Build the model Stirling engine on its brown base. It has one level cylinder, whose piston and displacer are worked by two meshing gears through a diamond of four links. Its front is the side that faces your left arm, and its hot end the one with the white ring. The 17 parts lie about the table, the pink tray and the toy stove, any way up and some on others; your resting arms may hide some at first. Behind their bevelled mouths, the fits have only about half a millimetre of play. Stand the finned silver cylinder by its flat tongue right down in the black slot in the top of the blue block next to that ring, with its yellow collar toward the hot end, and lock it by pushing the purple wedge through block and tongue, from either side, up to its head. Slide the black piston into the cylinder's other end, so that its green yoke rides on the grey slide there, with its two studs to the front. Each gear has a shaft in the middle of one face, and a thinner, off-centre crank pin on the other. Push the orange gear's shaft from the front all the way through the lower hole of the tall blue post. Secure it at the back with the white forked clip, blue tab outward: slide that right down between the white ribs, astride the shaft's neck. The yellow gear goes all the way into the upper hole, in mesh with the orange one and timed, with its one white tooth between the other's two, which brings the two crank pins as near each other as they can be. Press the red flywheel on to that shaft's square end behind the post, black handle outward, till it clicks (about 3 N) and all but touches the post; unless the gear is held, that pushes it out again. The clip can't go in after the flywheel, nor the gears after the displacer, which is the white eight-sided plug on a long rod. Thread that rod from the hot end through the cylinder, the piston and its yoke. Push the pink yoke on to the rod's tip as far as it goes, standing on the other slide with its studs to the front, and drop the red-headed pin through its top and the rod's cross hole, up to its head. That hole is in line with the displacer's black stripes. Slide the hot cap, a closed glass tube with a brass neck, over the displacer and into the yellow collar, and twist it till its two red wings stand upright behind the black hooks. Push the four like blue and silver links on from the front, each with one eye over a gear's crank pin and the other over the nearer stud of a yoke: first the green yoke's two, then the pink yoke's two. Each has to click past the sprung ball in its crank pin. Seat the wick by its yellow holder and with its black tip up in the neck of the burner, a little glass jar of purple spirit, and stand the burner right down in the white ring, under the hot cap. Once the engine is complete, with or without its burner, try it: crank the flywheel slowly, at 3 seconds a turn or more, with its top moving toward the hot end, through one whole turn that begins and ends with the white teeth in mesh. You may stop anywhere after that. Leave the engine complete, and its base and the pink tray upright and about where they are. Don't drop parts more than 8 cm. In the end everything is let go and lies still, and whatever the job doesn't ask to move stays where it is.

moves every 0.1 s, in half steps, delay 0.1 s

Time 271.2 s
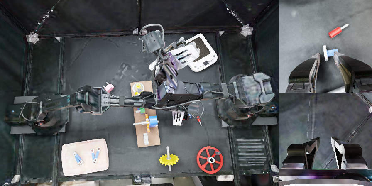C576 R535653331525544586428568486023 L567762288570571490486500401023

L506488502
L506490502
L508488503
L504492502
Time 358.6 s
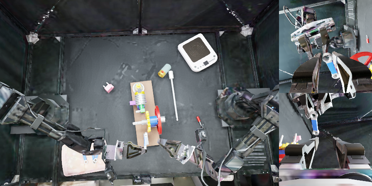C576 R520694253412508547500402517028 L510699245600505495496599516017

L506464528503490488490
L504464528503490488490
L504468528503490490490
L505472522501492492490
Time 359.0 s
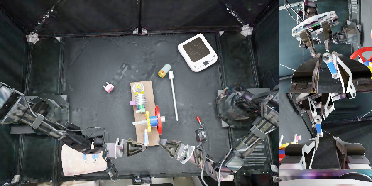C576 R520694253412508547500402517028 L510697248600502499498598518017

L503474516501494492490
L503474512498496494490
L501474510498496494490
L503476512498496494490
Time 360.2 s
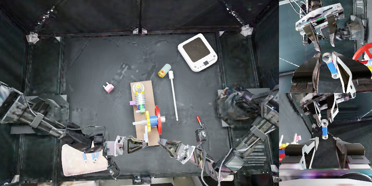C576 R520694253412508547500402517028 L511694250600499502501598518017

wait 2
R479504513
R463504522502502500500
R464504524
R467504518
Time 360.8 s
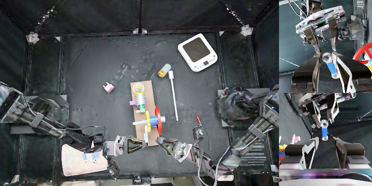C576 R517694255412508548500401517028 L511694250600498502501598518017

R469506512
R469506512
R473504512502502500500
R480506507
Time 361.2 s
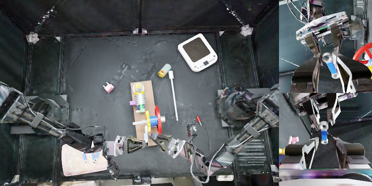C576 R512694258413508548500401517028 L511694250600498502501598518017

R482504505
R484504505
R481504509
R483504509
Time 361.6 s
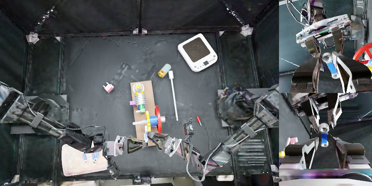C576 R510695259413507548501401516028 L511694250600498502501598518017

R488504505
R492504501
R494504498
R496502500
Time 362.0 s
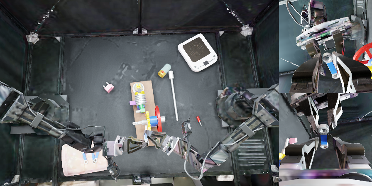C576 R508695260413507549501401516028 L511694250600498502501598518017

R496502500
R498504500
R496502498
R498502500
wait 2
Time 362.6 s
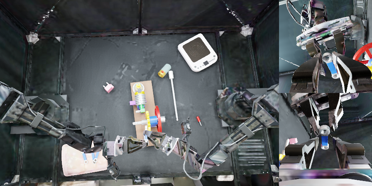C576 R507695260413507549501401516028 L511694250600498502501598518017

R500500500500500500472
R500500500500500500472
R500500500500500500485
R500498500500500500490
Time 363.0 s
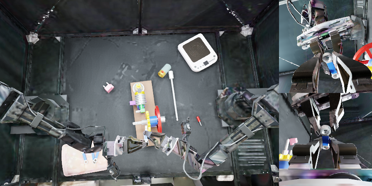C576 R507695260413508549500401516011 L511694251600498502501598518017

R500498500500500500490
R500498500500500500490
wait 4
L500500500500500500519
L502500500500500500519
L500500498500500500516
hold
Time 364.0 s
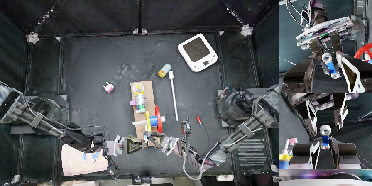C576 R507695260413508549500401516011 L511694251600498502501598518034

hold
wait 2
L482500499
L468502498
L462496498
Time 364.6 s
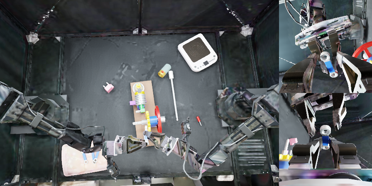C576 R507695260413508549500401516011 L509694251600499503501598518035

L474492496
L478496499
L478496499
L478496499
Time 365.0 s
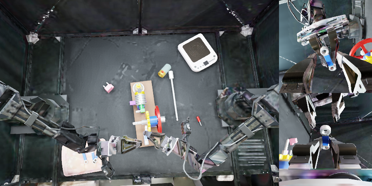C576 R507695260413508549500401516011 L505694251600499503501598518035

L480498499
L480496499
L480496497
L482496497
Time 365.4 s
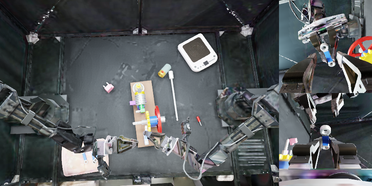C576 R507695260413508549500401516011 L502694251600499503501598518035

L488498497
L494496500
L496496500
L498496498
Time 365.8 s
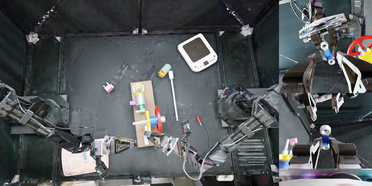C576 R507695260413508549500401516011 L500694251600499503501598517035

hold
hold
L498498498
hold
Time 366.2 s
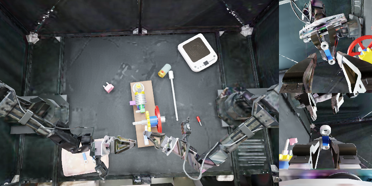C576 R507695260413508549500401516011 L500694250600498503501598518035

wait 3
R494500502500488496490 L500502502490498495500
R488498501501476492490 L500506504479496491500
R490498501503478492490 L500508502482498493500
R494498502505476492490 L500512502481498491500
R496502496505470490490 L500514500475498488500
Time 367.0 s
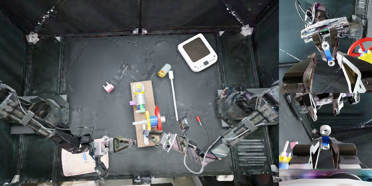C576 R506695261408511539495401516011 L499694251600493505506599508035

R502506494505464486490 L506512500471498486500
R506508494507462486490 L510510499471500484500
R506508494507474490490 L510508501483500491500
R502506496504488494490 L508504501492500495500
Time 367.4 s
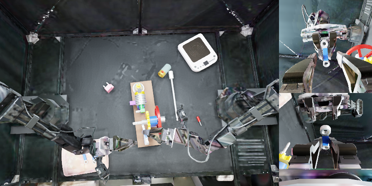C576 R506695260403516520486402513011 L500695251599486507515599492035

R502508494504496496490 L506502500
R500508496 L504502502
R500506496 L504504502
R500506496 L504504502
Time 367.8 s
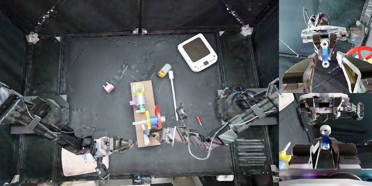C576 R506695260403517518485402511011 L500695251599485507516598491035

R500504496 L506502502
R500504496 L504498502
R500502496 L502496502
L502498502
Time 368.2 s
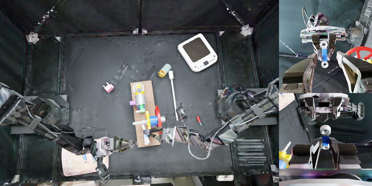C576 R506695260403517518484402510011 L500696251599485507516598490035

L502498502
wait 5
L518496507500500498500
L533492510500498496500
L529494510
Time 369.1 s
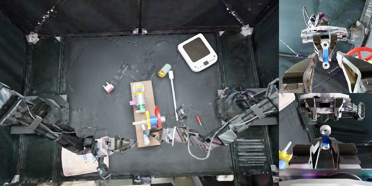C576 R506695260403518518484402510011 L502695252598484507517598490035

L528494506
L526496500
L526496500
L522494499
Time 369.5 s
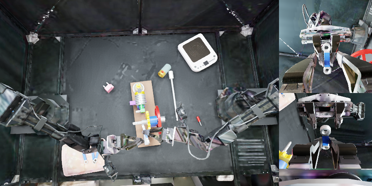C576 R506696260403518518484402510011 L507694253598483508518598490035

L518496499
L516498499
L516498499
L516496499
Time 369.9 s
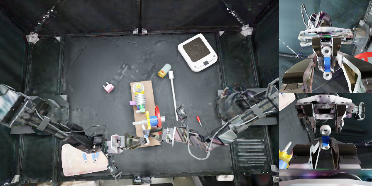C576 R506696260403518518484402510011 L510694253598483508518598490035

L514496499
L510498499
L504498498
L500498496
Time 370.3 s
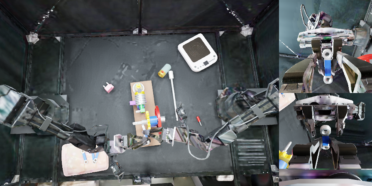C576 R506696260403518518484402510011 L512693254598483508518598490035

hold
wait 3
L500498498500502500464
L500498498500502500464
L500500500500500500478
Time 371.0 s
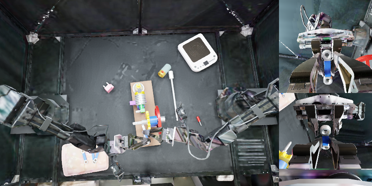C576 R506696260403518518484402510011 L512693253598483508518598490019

L500500500500500500483
L500500500500500500483
L500500500500500500483
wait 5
R500500500500500500517
R500498500500500502517
R500500500500500500513
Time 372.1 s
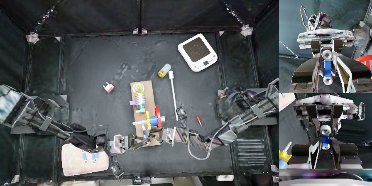C576 R506695260403517518484402510020 L512693253598483507518598490017

hold
hold
hold
hold
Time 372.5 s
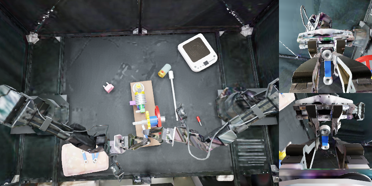C576 R506695260403517518484402510027 L512693253598483507518598490017

R524498496
R543494491
R553490489
R536500494
R532502498
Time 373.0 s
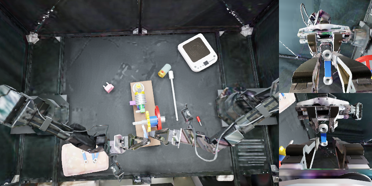C576 R512693258403517517485402511027 L512693253598483507518598490017

R530502502
R530502502
R526504498
R524506500
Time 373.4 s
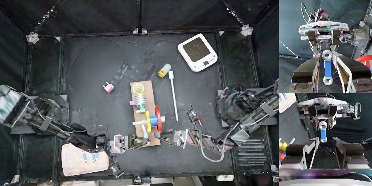C576 R516692258403517518485402511027 L512693253598483507518598490017

R522506499
R522506499
R522506499
R516506499
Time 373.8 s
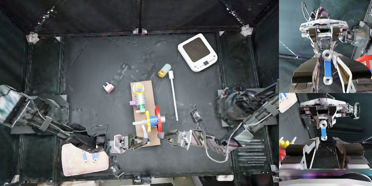C576 R519692257403517518485402512027 L512693253598483507518598490017

R510508501
R506508502
R504508504
R506508502
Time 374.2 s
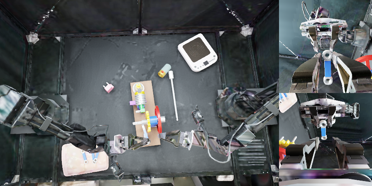C576 R520692257403517518485402511027 L512693253598483507518598490017

R504506502
R502506500
hold
hold
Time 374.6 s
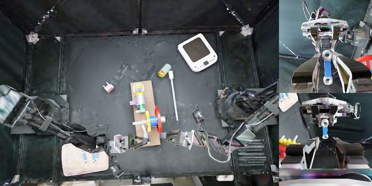C576 R521693257403517518484402510027 L512693253598483507518598490017

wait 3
L475510512506498500490
L450524525510498501490
L432532534514498501490
L451522521512500501490
L458534523514500503490
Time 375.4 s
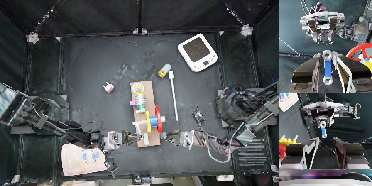C576 R521693257403518518484402510027 L505697257598483508518598495017

L458548529520500505490
L453562541524500508490
L464546534518500505490
L466548532518500507490
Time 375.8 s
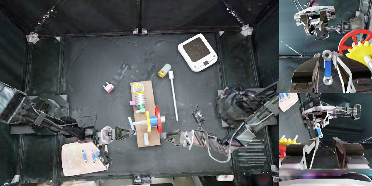C576 R521693257403518518484402510027 L499704262599484506515599506017

L462560530519502509490
L458574533523504512490
L468560528517504509490
L468562524515504511490
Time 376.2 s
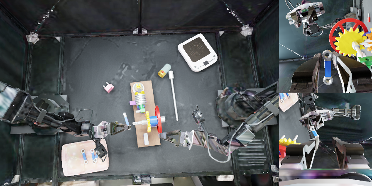C576 R521693257403518518484402510027 L493712267599487503512598517017

L464574522517508515490
L460584523519508519490
L469566520515506515490
L477570515511508517490
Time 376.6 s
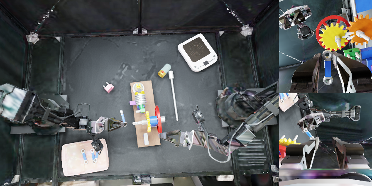C576 R521693257403518518484402510027 L489722271600494498507596526017

L483578509509510521490
L485582511509508521490
L485570509507508518490
L498552502503506514490
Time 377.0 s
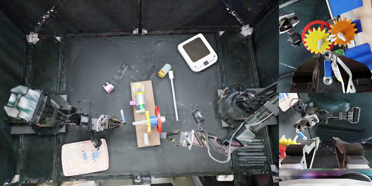C576 R521693257403518518484402510027 L488733272600502493500595531017

L508542501501504510490
L514532499501502508490
L514524499
L510522499
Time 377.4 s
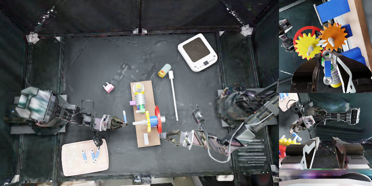C576 R521693257403518518484402510027 L490739272599507491496595532017

L508520499
L508520499
L508518499500500506490
L508516499
